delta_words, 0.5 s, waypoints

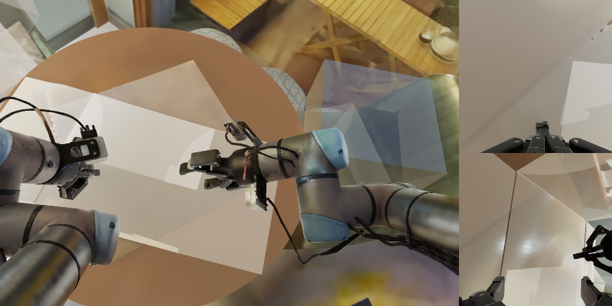R 37 661 269, -76 65 3, -64 -76 4, 87. L -183 707 286, 27 91 31, 12 -35 93, 1. Camera 751, 16 88 45, 98 -18 0

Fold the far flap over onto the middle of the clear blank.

R left 7 down 18 open 1 L down 2 near 2 tipaway 0 close 1
